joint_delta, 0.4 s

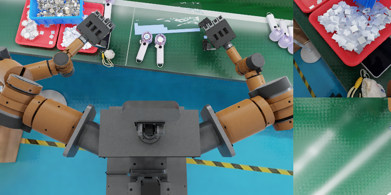R joints 100 -66 -85 -83 -48 -15 59, 552 -352 34, 27 5 -96, -96 6 -26, 81, tips -96 -69 153, -125 -151 153, -101 -171 151, -37 -90 43, -19 -109 35. L joints -105 -43 -46 114 -138 32 -72, 495 240 116, 7 8 -99, 99 -8 7, 63, tips -95 71 152, -112 136 153, -88 155 151, -37 90 42, -19 109 35. Camera -154 20 1358, 23 -1 -97, 0 -100 1

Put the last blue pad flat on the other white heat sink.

R599509500583305459697499t500500500i499499500m500500500r500500499l500500500 L500500500500500500500499t501501499i500500500m500500500r500500500l500500500
